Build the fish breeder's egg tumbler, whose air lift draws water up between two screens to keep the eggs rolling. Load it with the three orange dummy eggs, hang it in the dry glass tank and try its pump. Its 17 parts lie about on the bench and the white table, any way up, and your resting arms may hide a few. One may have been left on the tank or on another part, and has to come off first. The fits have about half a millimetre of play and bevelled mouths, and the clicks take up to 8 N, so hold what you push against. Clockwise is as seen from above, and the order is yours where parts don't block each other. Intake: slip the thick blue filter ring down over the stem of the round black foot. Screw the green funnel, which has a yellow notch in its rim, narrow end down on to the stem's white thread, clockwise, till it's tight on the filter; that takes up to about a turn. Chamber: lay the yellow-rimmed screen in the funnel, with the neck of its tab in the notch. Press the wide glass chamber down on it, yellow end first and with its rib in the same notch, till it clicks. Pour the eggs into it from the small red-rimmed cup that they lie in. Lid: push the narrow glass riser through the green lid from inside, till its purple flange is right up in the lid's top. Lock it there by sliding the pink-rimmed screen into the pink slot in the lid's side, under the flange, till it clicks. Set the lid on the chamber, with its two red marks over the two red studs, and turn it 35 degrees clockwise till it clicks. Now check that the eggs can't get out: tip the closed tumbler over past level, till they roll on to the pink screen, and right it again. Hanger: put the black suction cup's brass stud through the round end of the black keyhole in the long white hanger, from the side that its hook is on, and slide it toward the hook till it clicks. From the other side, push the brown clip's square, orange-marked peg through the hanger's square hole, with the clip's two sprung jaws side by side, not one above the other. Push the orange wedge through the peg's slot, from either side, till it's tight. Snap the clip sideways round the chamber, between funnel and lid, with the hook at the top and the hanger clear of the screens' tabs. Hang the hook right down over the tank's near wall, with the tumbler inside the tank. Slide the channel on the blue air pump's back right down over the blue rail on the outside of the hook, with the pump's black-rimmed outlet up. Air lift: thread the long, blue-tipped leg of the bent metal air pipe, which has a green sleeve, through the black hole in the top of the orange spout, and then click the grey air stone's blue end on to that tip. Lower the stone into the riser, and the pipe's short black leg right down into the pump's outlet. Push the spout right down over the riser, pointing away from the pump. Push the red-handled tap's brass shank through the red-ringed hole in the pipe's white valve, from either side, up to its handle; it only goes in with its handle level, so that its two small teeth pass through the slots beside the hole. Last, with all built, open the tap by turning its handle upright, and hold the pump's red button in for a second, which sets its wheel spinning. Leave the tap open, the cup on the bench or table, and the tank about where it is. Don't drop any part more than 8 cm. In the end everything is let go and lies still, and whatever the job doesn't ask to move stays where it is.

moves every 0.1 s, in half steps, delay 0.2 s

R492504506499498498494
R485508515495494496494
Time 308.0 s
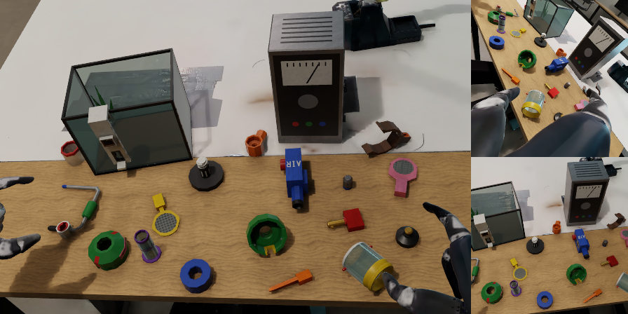C550 R534634317440540569558462572084e533660228 L408637341591530530477475594079e378666257

R467512531493488490493
R454514547493484486495e485516575
R445514554494480485493e481514584
R439510557495478487495
R453506543495484491500
